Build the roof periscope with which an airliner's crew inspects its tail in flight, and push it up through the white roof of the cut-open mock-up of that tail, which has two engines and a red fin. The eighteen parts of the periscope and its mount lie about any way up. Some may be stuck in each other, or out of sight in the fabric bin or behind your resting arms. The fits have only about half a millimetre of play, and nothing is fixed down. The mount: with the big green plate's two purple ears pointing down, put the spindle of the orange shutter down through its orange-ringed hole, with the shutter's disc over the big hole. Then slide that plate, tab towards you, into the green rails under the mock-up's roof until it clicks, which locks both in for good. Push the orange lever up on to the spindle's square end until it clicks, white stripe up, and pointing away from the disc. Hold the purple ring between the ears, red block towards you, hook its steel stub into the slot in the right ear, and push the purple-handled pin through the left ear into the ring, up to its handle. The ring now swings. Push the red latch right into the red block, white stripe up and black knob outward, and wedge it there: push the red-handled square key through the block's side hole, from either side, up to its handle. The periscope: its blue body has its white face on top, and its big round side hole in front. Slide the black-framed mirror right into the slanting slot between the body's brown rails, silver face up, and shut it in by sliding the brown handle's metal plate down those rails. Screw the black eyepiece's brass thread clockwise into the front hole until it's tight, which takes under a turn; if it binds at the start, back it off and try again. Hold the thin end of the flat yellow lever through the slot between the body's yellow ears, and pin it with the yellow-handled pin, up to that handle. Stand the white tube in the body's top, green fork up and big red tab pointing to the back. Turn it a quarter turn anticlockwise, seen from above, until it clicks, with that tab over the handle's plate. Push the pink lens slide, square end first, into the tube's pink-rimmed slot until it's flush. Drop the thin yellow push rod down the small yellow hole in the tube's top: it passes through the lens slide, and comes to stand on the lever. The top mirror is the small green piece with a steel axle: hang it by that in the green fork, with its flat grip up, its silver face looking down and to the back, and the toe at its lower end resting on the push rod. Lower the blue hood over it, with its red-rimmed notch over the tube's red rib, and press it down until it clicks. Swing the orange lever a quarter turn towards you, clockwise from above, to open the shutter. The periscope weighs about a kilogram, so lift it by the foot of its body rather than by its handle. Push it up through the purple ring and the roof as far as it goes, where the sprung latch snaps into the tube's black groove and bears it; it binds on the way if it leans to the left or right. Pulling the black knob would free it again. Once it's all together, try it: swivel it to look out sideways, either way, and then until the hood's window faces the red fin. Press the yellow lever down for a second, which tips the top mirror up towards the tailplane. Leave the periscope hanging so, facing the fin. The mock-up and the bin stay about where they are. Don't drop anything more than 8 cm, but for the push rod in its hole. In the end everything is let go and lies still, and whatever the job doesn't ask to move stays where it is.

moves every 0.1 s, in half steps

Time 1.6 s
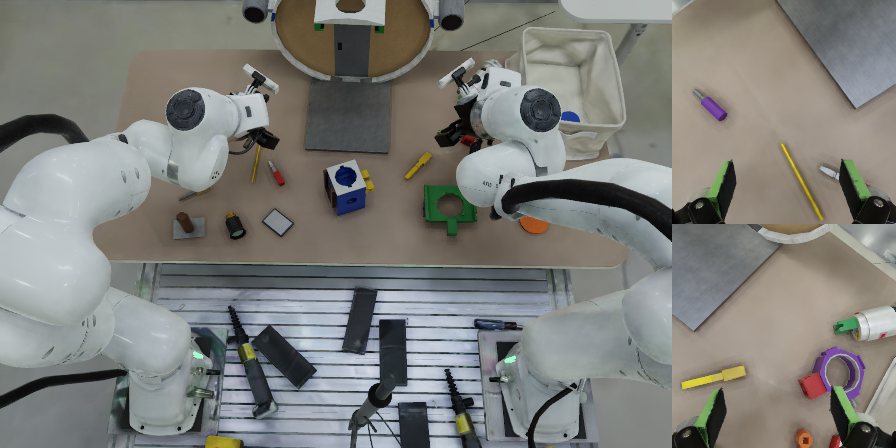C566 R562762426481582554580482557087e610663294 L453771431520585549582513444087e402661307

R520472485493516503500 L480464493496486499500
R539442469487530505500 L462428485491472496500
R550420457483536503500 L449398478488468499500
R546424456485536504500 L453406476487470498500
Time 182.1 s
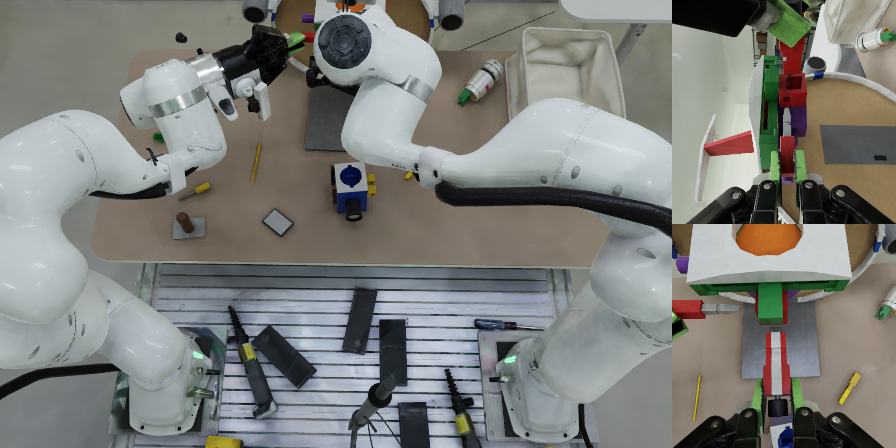C566 R504716425504582557600501492022e598663315 L482715443585507551499599489013e396662309

R495504511497500500490 L513500502
R495504514 L512500504
R497504508 L505500503
R499504502
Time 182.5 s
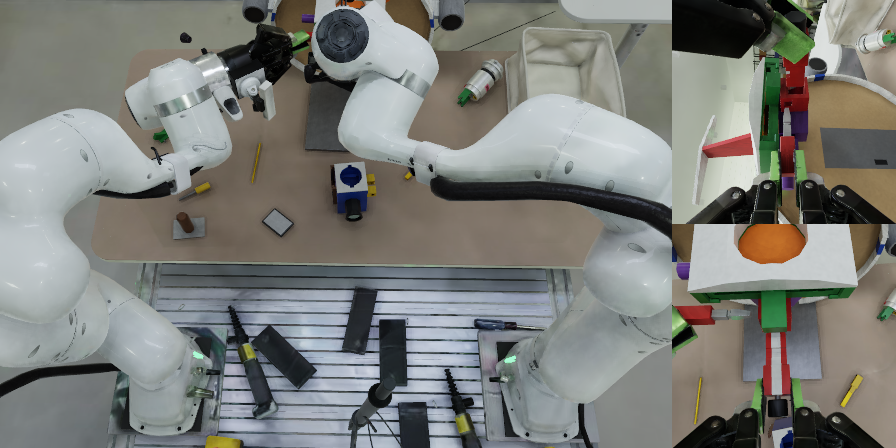C566 R504716427504582557600501492022e597663316 L484715444585507552499599488013e396661309

hold
hold
hold
hold
hold
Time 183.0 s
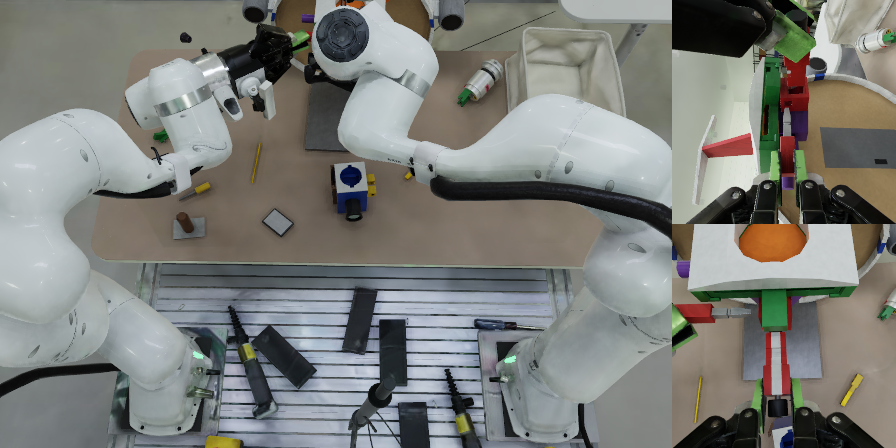C566 R504716427504582557600501492022e597663316 L484715444585507552499599488013e396661309

hold
L504502501501498498490
L506502502
L509504501503500500490
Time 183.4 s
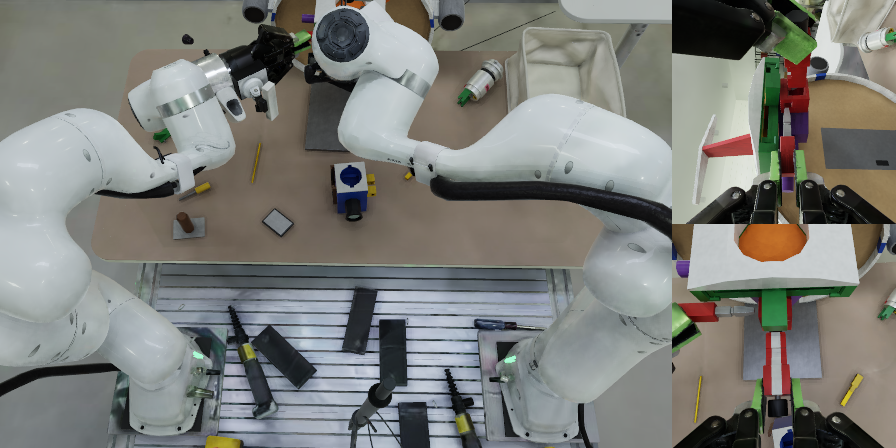C566 R504716427504582556600501492022e597663316 L485715444585506553500599489013e397661310

L507502500
L509498501
L510500500
L506500499
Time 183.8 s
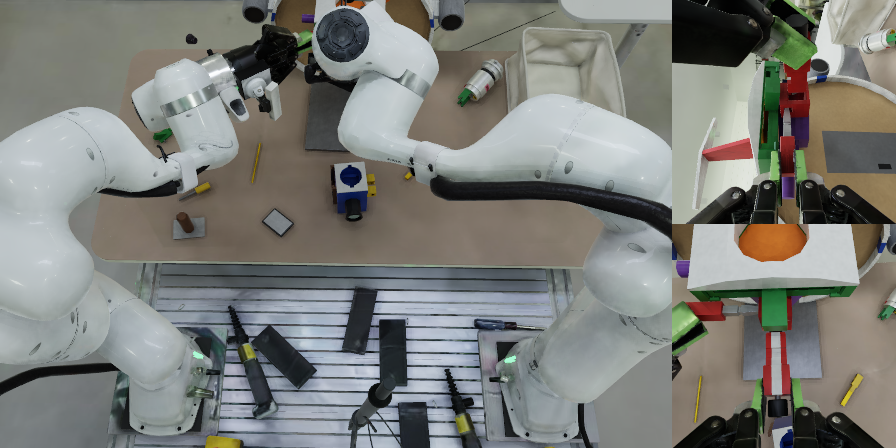C566 R504716427504582556600501492022e597663316 L487715444585506552500599489013e398661311

hold
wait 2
R499500504
R500502507
R500504510502500501490
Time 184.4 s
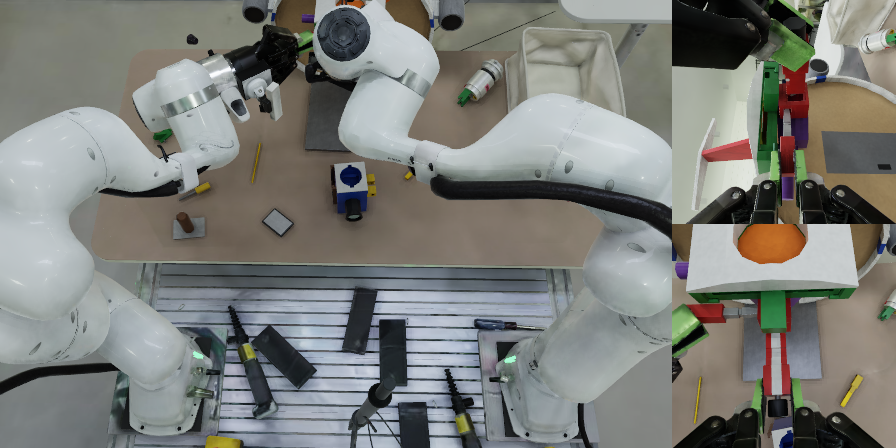C566 R504716427504582557600501492022e597663316 L487715444585506552500599489013e398661311

R499504512
R501502513
R501500513503502500490
R498502513
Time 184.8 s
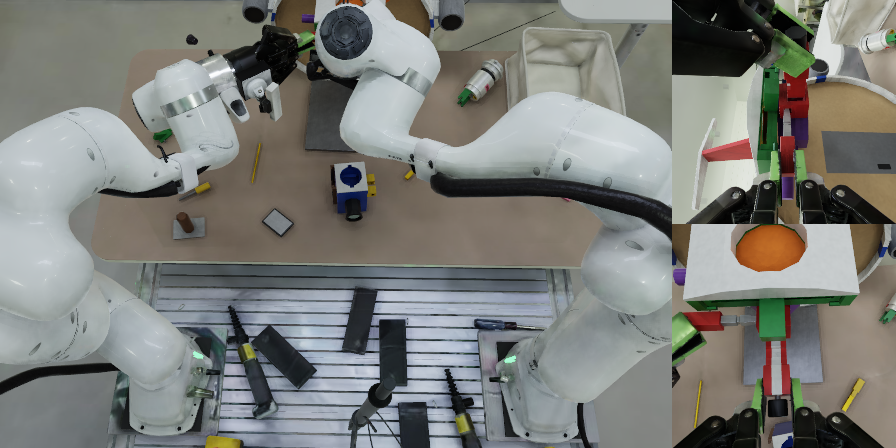C566 R504717429503582557600502492022e597663317 L487715444585506552500599489013e398661311

R498502513
R500502517
R500500520
R500502517
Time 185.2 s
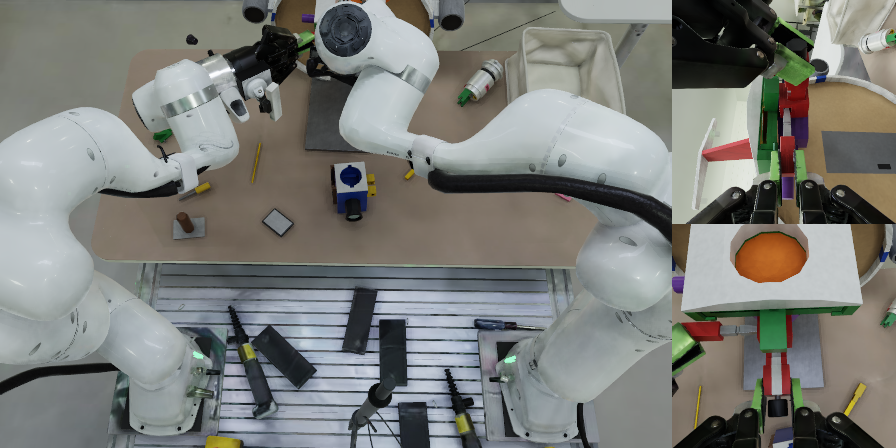C566 R504717431503582558600502492022e596664318 L487715444585506552500599489013e397661311

R500502514
R500502514
R500502514
R500502517
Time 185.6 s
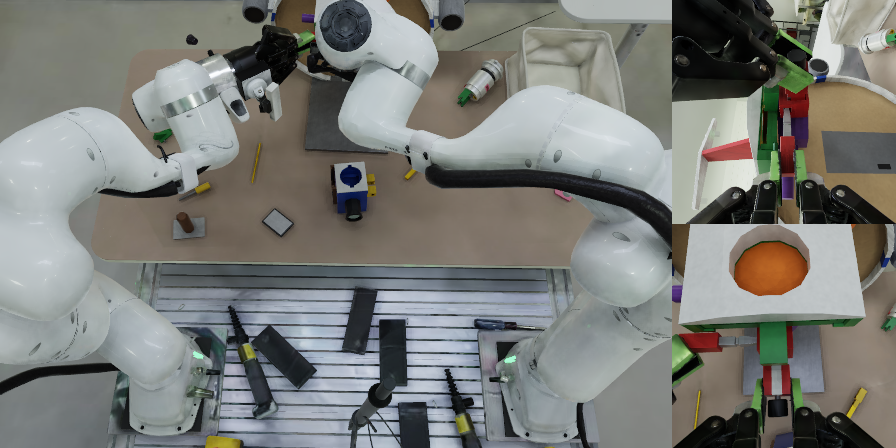C566 R504717434503582558600502492022e595664319 L487715444585506552500599489013e397661311

R498502516
R500502514
R500502514
R500502517
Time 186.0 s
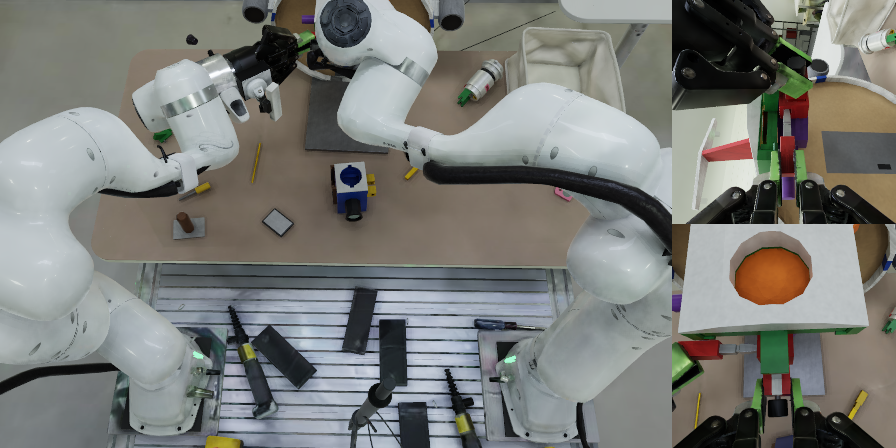C566 R504718436503582558600502492022e594664320 L487715444585506552500599489013e397661311

R500502520
R500500500
R500500500
hold
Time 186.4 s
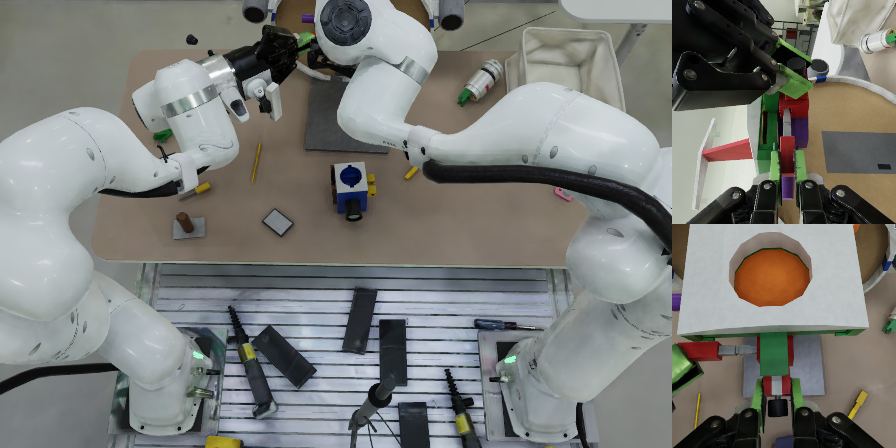C566 R504718436503582557600502492022e594664320 L487715444585506552500599489013e397661311

hold
hold
R500500507498500499490
R500502510
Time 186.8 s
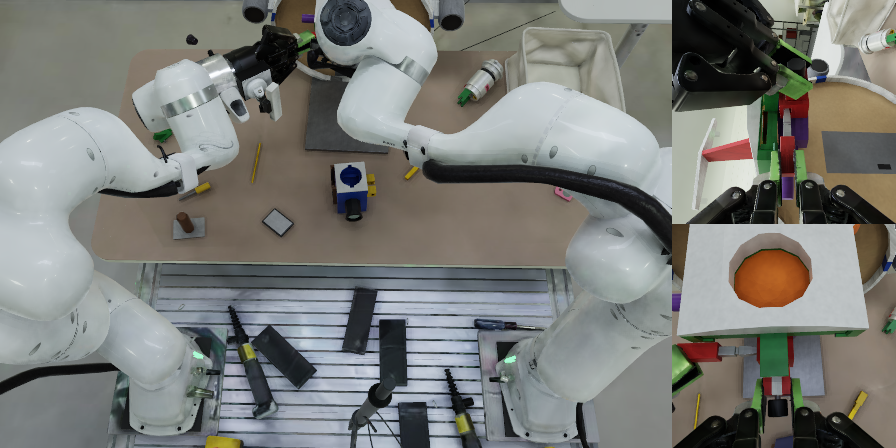C566 R504718436503582557600502492022e594664320 L487715444585506552500599489013e397661311

R501502513
R501502513498500499490
R501502513
R501502513
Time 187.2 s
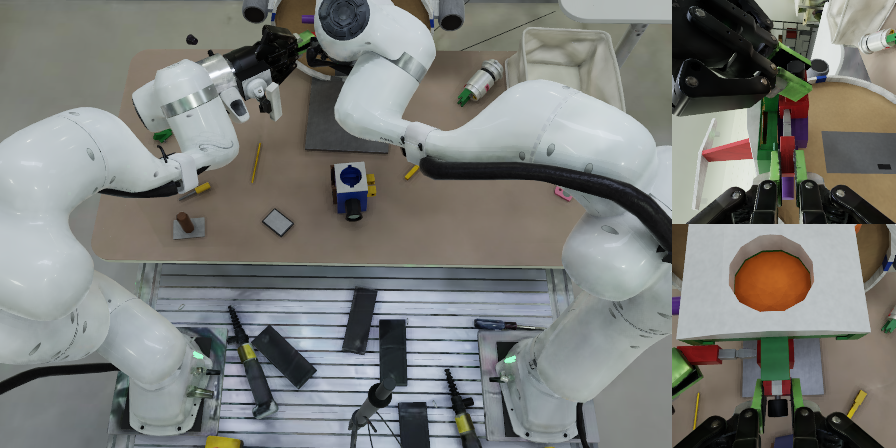C566 R504718437504583556600501492022e593665321 L487715444585506552500599489013e397661311

R500500500
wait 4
L506500502503498500490
L512498501507498500490
L517500500
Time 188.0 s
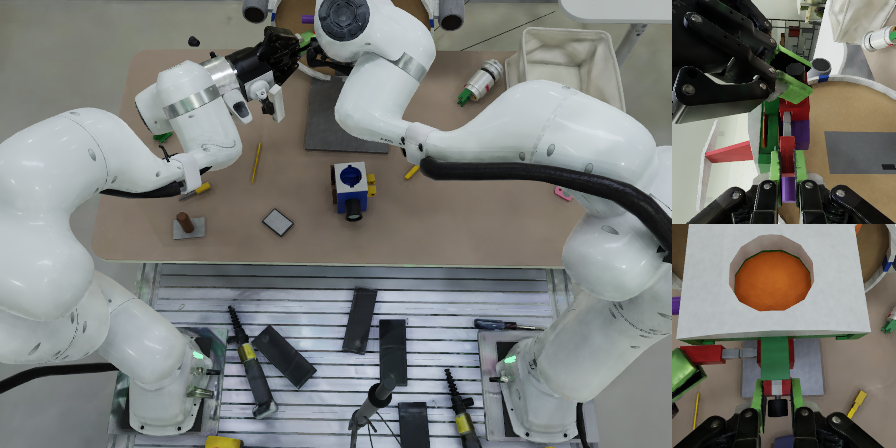C566 R504718437504582556600501492022e593665321 L488715444584504553500600492013e398661311

L516500502
L516500502
L516498502
L517498500
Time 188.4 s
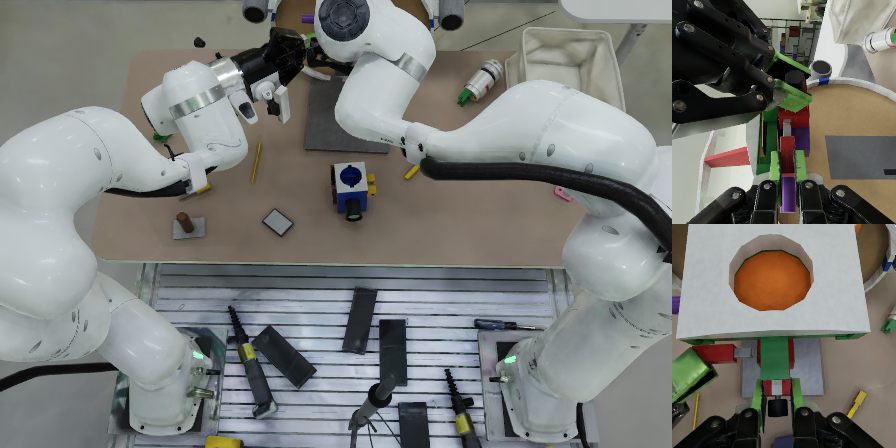C566 R504718437504582556600501492022e593665321 L490716444584504553500600492013e399661312

L516498502
L517498500
L519498501
L516498502
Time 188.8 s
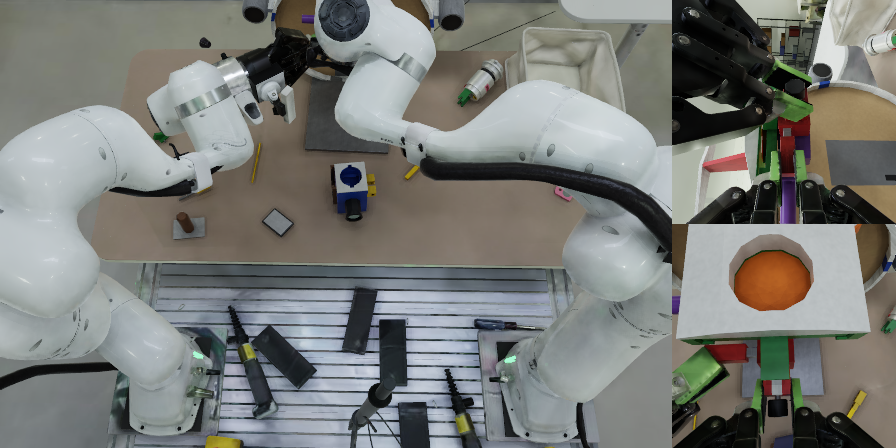C566 R504718437504582556600501492022e593665321 L492716443584504553500600492013e399661312

L517498500
L517498500
L517498500
L512498501
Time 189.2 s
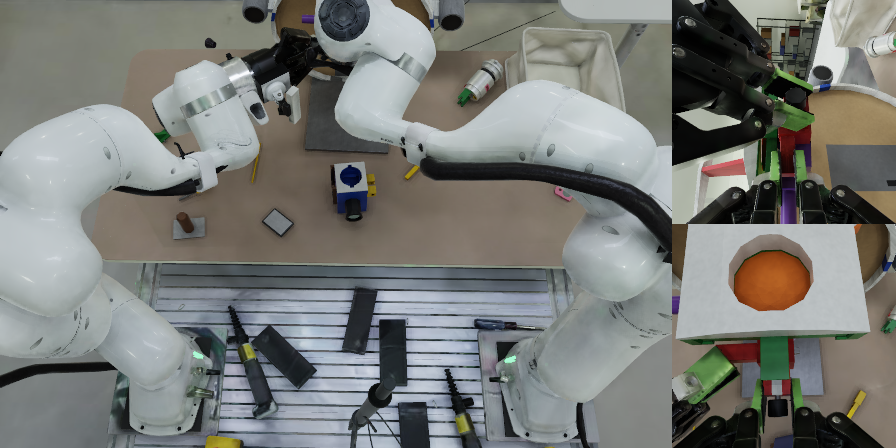C566 R504718437504582556600501492022e593665321 L495716443584504554500600492013e400661313

L509498501
L509498501
L509498501
L509498501
L509498501
L509498501
L509498501
L510498500
L512498501
L512498501
L512498501
L512498501
L512498501
L512498501
L512498501
L512498501
L512498501
R500500500500500500514 L507498500500500500514
R500500500500500500510 L500498500500500500511
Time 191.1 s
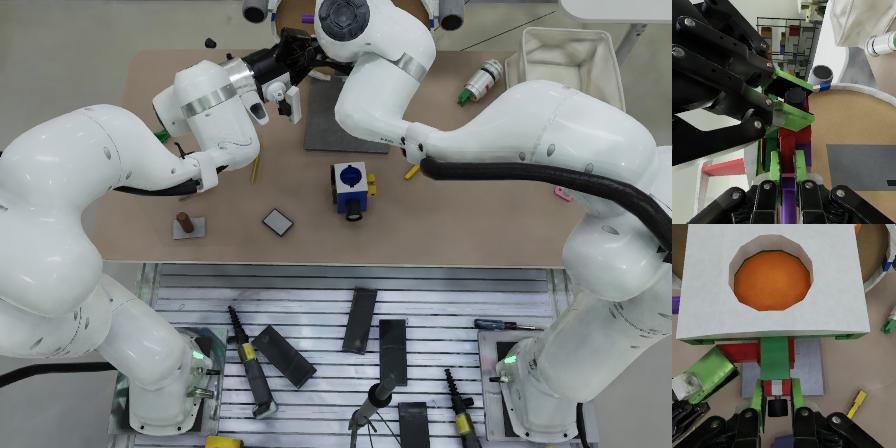C566 R504718437504582557600501492025e593665321 L495715443584504554500600492018e400661313

R500500500500500500510 L497498500500500500511
R502502497 L496500502
R503502495
R502500497
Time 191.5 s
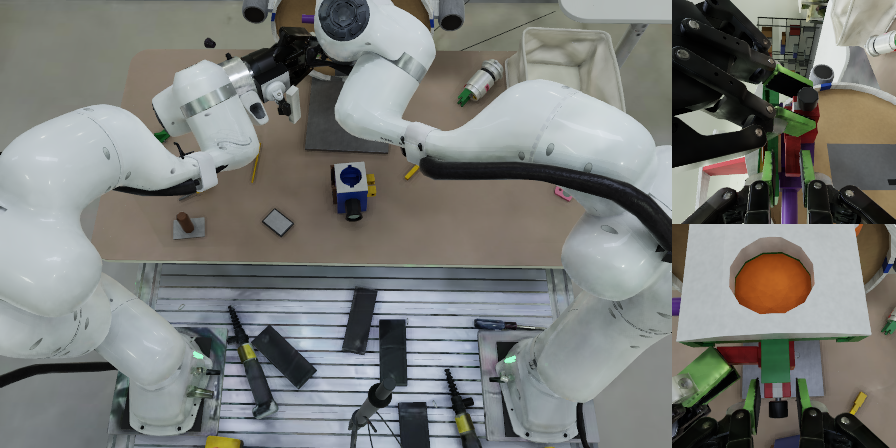C566 R504718437504582557600501492033e593665321 L495715443584504554500600493024e400661312

hold
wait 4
L479500488
L459498475503500500500
L456504466514514498540
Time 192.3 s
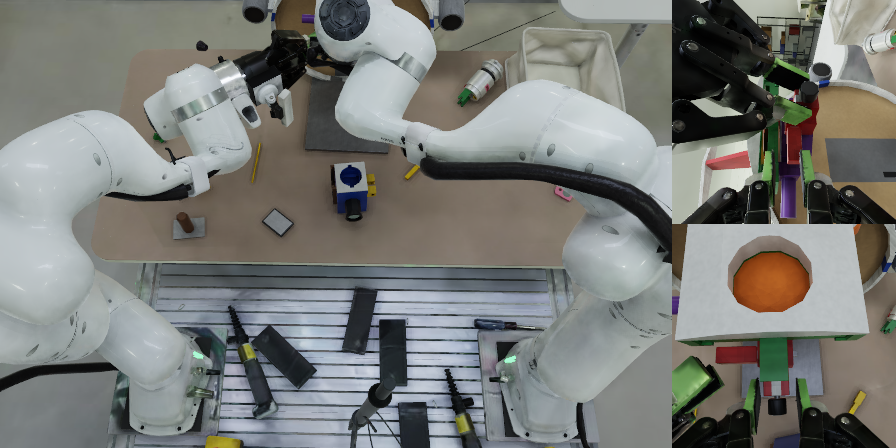C566 R505718437504582556600501492033e593665321 L490715440585503553500600495026e398661311

L471512465522526496540
L485526480525532496537
L495522487526530494527
L502518487526530494518
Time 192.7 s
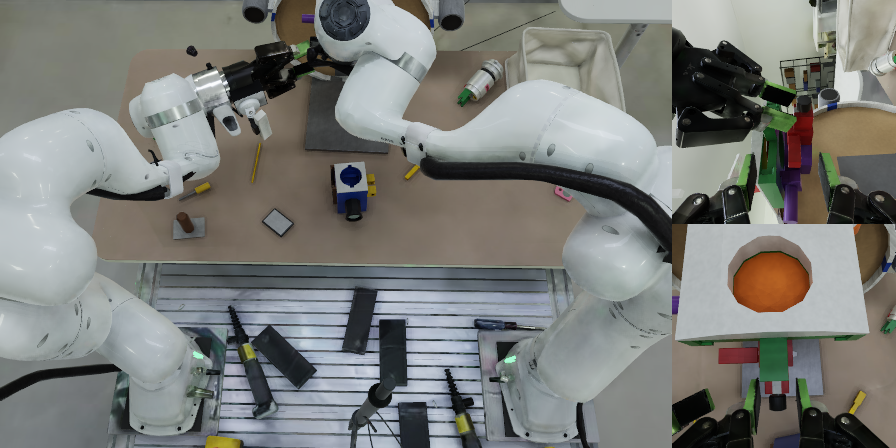C566 R505718437504582556600501492033e593665321 L487718436593494536503599510056e397661313

L499522487527530497508
L499522487528528498500
L498522486528528495500
L500524483528528495500
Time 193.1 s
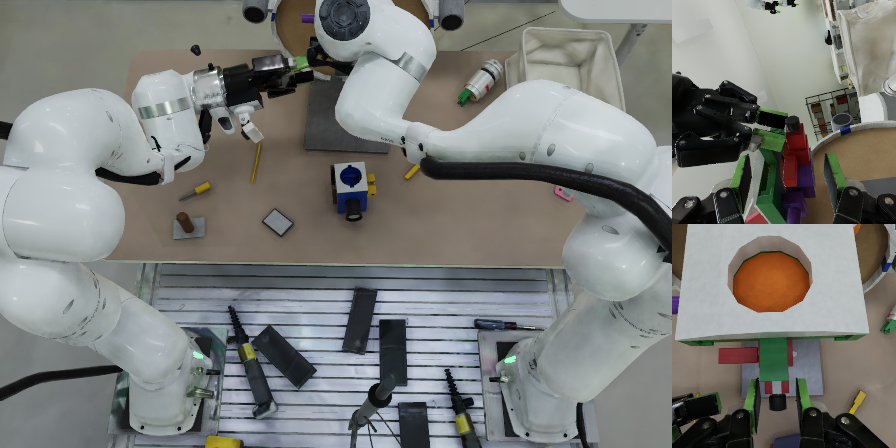C566 R505718437504582556600501492033e593665321 L488723432598487514509595529065e403662326

L498524482530528496500
L500524480532526496500
L501526478532524496500
L499530477534524497500
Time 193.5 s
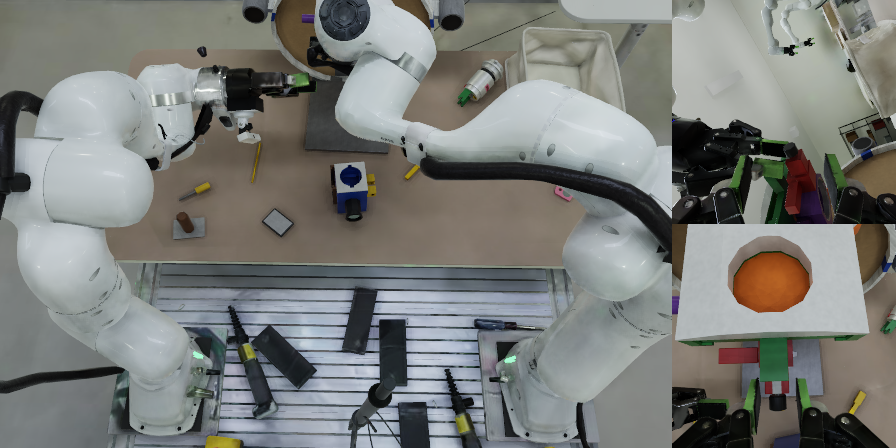C566 R505718437504582556600501492033e593665321 L488729427598484489520585549065e410667339

L499530474534522497500
L499530474534522497500
L500534473534520497500
L501532471536520498500
